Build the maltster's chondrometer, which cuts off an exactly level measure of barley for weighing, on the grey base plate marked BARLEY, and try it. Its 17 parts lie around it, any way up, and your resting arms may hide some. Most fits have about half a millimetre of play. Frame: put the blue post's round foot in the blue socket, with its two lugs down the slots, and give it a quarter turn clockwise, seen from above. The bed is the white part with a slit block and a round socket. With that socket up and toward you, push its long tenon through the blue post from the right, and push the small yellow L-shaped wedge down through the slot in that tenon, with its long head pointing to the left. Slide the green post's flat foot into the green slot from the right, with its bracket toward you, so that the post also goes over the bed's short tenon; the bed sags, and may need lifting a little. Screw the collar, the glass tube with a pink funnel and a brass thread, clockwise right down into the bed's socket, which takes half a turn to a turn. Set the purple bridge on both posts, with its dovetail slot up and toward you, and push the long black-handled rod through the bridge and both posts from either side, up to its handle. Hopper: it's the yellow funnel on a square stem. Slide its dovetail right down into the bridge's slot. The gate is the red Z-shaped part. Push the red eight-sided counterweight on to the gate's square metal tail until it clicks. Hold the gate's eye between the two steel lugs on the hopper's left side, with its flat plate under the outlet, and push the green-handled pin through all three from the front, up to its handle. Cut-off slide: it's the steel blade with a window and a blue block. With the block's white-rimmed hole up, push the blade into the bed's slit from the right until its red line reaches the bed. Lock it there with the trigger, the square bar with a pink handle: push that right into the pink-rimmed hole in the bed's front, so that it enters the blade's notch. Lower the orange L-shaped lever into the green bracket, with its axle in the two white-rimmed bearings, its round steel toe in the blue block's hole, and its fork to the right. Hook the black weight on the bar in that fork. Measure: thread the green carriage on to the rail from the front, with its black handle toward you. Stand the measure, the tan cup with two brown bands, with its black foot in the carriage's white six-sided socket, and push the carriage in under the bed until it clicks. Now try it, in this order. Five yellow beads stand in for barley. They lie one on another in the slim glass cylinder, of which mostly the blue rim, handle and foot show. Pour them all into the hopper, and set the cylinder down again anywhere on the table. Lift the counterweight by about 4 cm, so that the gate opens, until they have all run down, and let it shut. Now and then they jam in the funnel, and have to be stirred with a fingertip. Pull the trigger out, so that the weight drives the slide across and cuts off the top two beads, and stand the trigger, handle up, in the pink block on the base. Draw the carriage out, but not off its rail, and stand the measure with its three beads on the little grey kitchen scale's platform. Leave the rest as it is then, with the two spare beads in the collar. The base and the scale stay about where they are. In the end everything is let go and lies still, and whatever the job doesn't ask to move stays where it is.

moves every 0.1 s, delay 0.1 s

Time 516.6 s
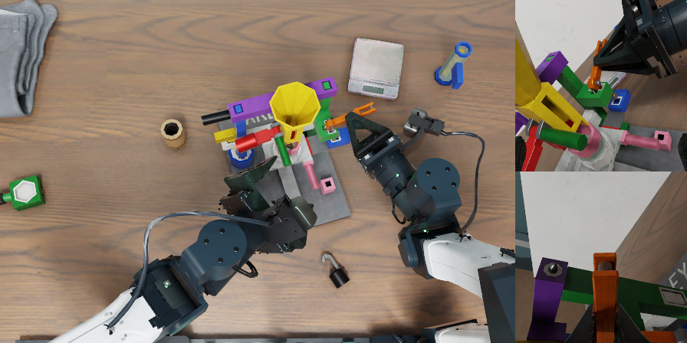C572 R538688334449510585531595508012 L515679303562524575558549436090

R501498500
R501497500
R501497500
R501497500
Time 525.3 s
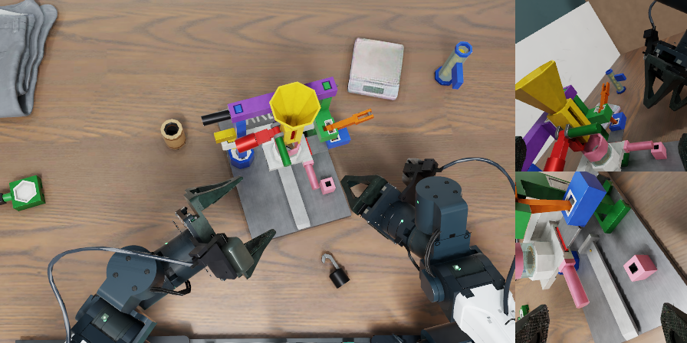C572 R541704306452564560566572477068 L502671292581502559549554432090

R494489494497488483500 L500508498
R494490495497487483500 L500508499
R494493495496486483500 L500506499
R494496494495486483500 L500504500
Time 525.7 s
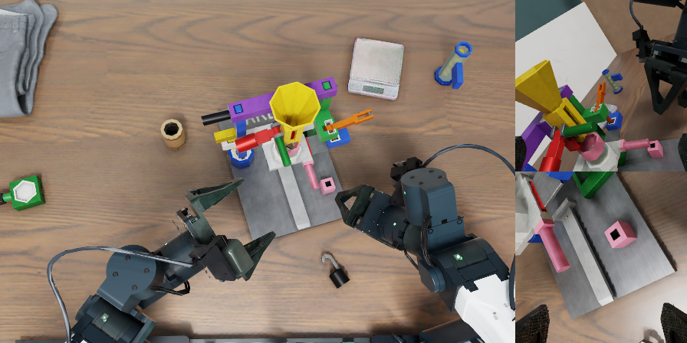C572 R540706299458580543582554480068 L502672292582503557547555431090

R494496494495485484500 L500504500
R494497494495484484500 L500502501
R494497495495483485500 L500502501
R494498495495483485500
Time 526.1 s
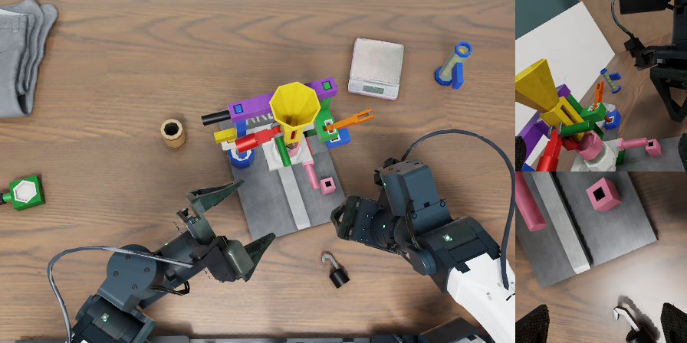C572 R539708293465590527591539488068 L502673292582503557546555430090

R494498495495482486500
R494498495495482486500
R494499495495481487500
R494499495495481487500
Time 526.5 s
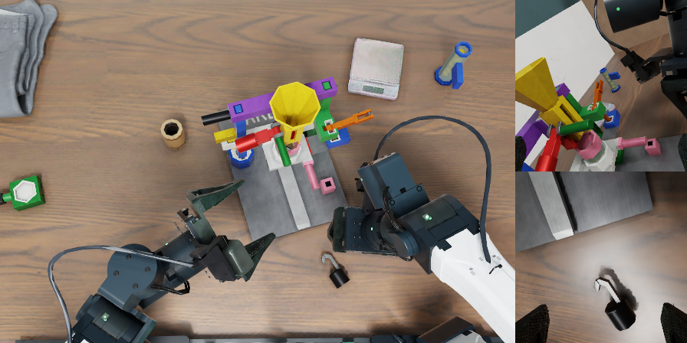C572 R539709288475596510597525502068 L502673292582503557546555430090

R494500495495481487500
R494500495495480487500
R494501495495480488500
R494501495494480488500
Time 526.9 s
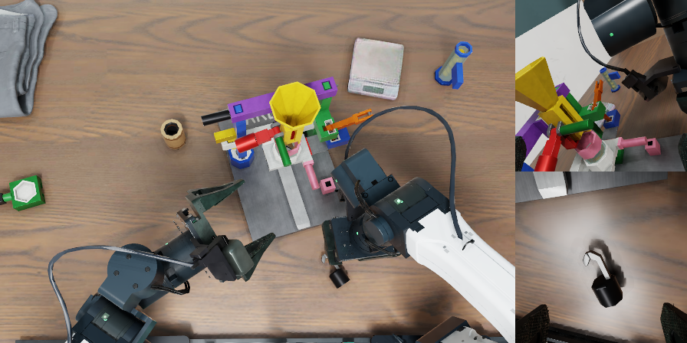C572 R538711282488599495597513519068 L502673292582504557546555430090

R494502495494480488500
R494502496494479489500
R494503496495480490500
R494503497495480490500
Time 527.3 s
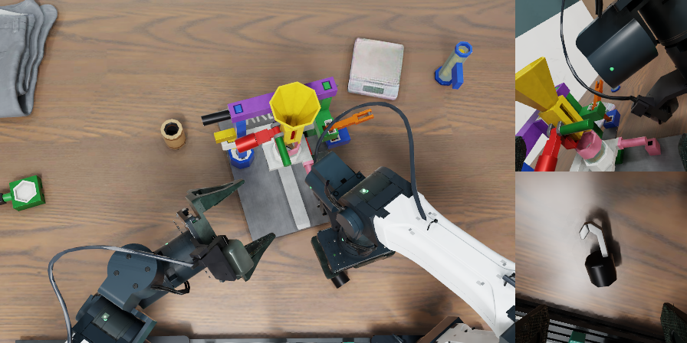C572 R538713277502598482592505538068 L502673292582504557546555430090

R495501501498486493500
R495503503499489495500
R496503503500492496500
R496505502499492496500
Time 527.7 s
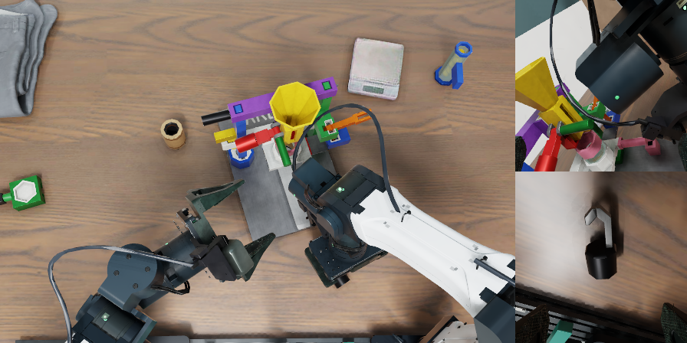C572 R538715275510597478587502549068 L502673292582504557546555430090

R497505502500494497500
R497506503501495497500
R497507503501497498500
R498507503501497498500
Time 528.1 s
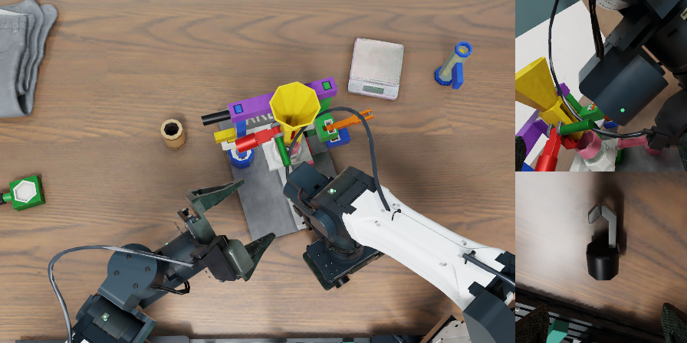C572 R538716275513596477585501552068 L502673292582504557546555430090

R499506502501498498500
R499505501501498498500
R500505501501498497500
R500505501500498497500
R500505501500499497500
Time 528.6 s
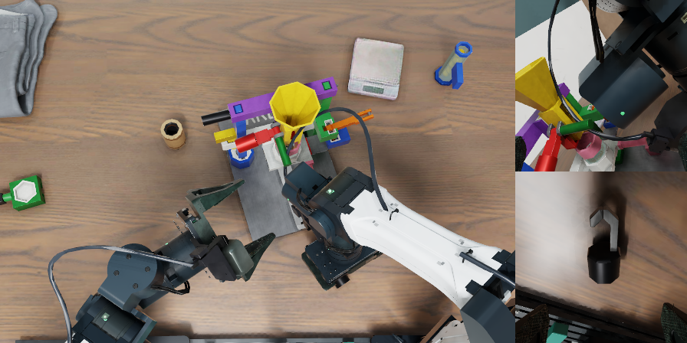C572 R537716275513597478585501553068 L502673292582504557546555430090

R500503501
hold
hold
hold
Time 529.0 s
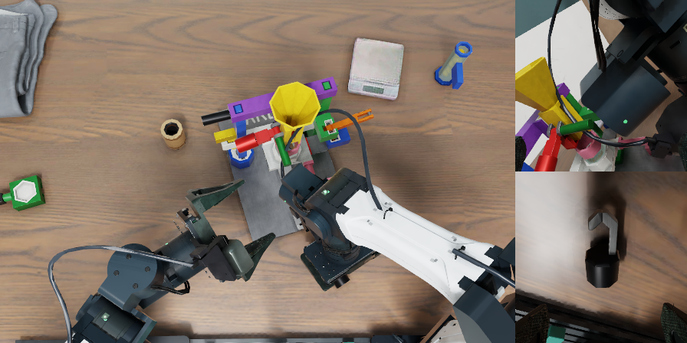C572 R537717275515596478584499554068 L502673292582504557546555430090

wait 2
R498499501
R498499501
R499499501
R499499502
R499499501
R499508499
R500517497
R504522493499501500500
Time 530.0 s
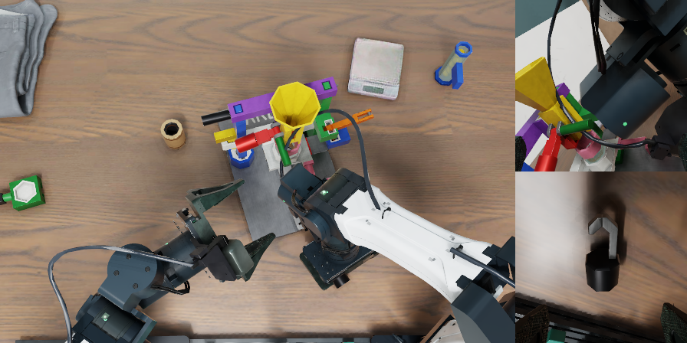C572 R535719277513597481584500554068 L502673292582504557546555430090

R510523486497501498500
R510517487497501498500
R508514489497500498500
R507513489497500498500
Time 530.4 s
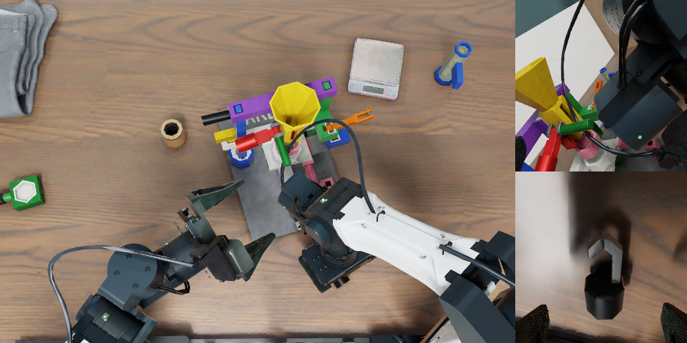C572 R537724275513597481585499553068 L502673292582504557546555430090

R507514489497500498500
R508513489497500498500
R508512489497500498500
R508510489497500498500
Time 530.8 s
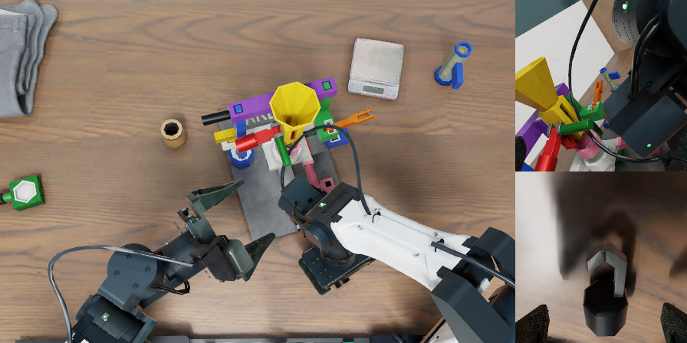C572 R537728275513597481585499553068 L502673292582504557546555430090

R507510490497500499500
R507509490497500499500
R507507490497500498500
R507505491496500498500
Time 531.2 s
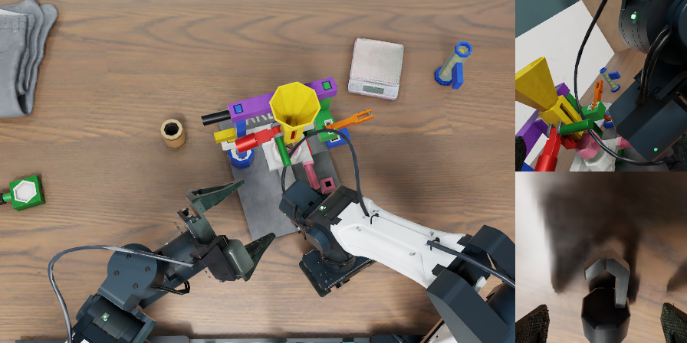C572 R537729274513597481585499553068 L502673292582504557546555430090

R506504491497500499500
R505504492
R505504492
R504502494
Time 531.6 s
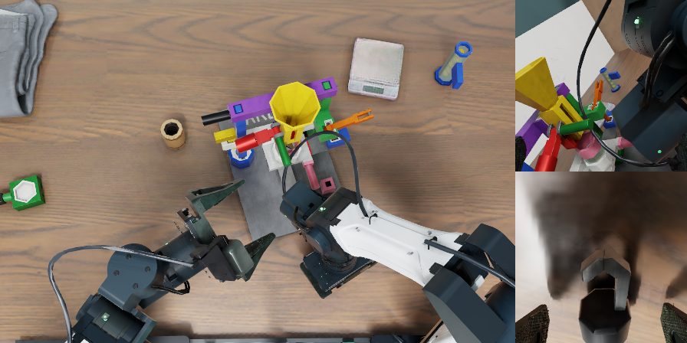C572 R538730273514597480585499553068 L502673292582504557546555430090

R502501497
hold
hold
hold
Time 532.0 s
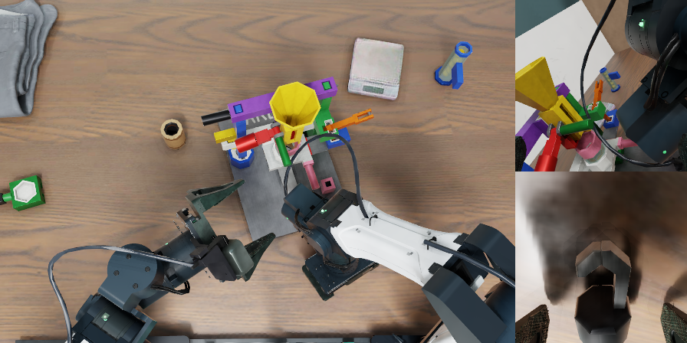C572 R539731272515597479585499553068 L502673292582504557546555430090

hold
hold
hold
R500500500500500500460
R500500500500500500460
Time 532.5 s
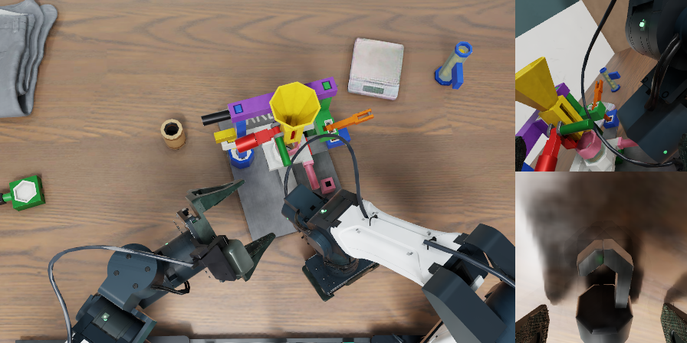C572 R539731272515597478585499553048 L502673292582504557546555430090

R500499500500500500460
R500500500500500500471
R500500500500500500474
R500500500500500500474
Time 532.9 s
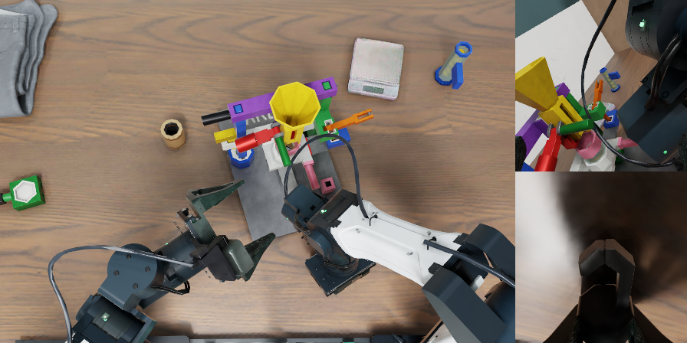C572 R539731272514597478585499553027 L502673292582504557546555430090

R500500500500500500474
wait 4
R501487502501501501490
R501474504502501503490
R500469510506503507490
R496470519511504512490
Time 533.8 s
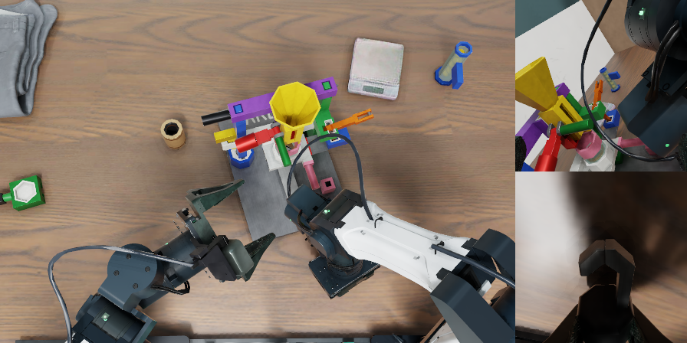C572 R540725272512597480586500551027 L502673292582504557546555430090

R496476524514506515490
R498482524515506516490
R502488524516506516490
R505490522516506515490
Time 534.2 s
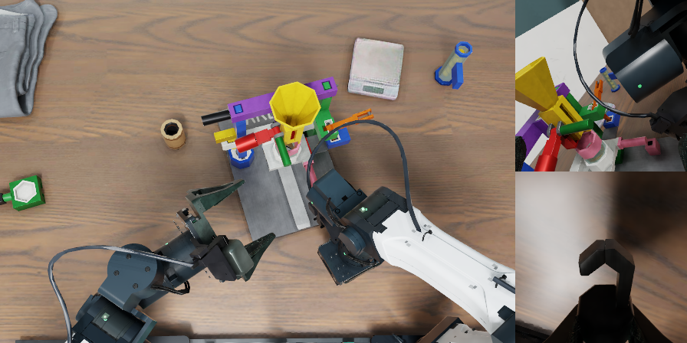C572 R540720279495600495589507545027 L502673292582504557546555430090

R506491523517506514490
R507490524517506513490
R508490525517506512490
R509490526518506511490
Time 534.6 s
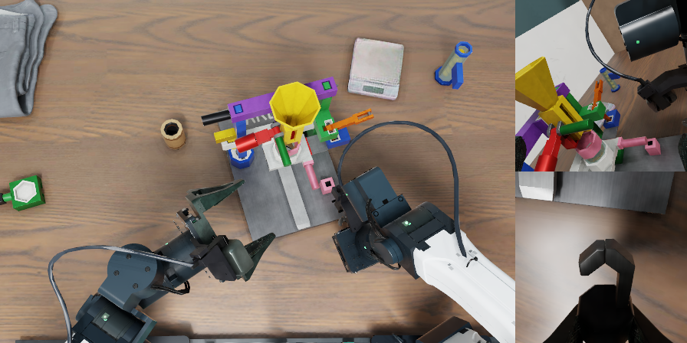C572 R542719288480597517592512538027 L502673292582504557546555430090

R510490527519506510490
R511489528520506509490
R512488530520506508490
R513488531520506507490
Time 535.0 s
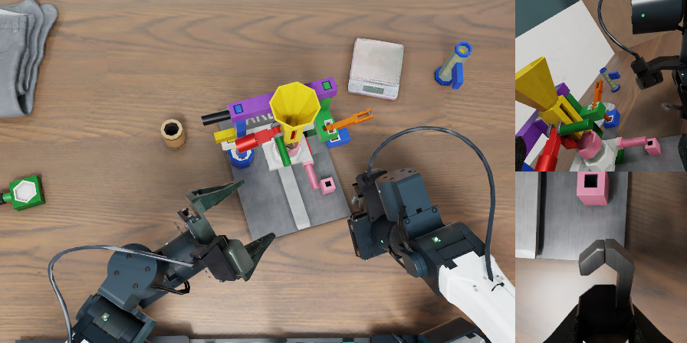C572 R546716299472587541594515532027 L502673292582504557546555430090

R515487532521505506490
R516487532521505505490
R516485534521504503490
R516484535521504502490
